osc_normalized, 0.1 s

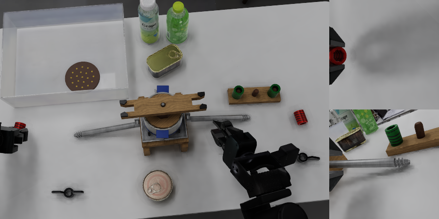R 504 -135 64, 76 38 -53, -61 13 -78, 24. L 511 391 51, 41 -7 -91, 16 99 0, 28. Camera 217 14 1034, 33 -1 -94, -3 -100 0

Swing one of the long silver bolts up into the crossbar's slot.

[0.030, 0.024, -0.026, 0.000, 0.000, 0.000, 0.55, 0.000, 0.000, 0.000, 0.000, 0.000, 0.000, 0.76]
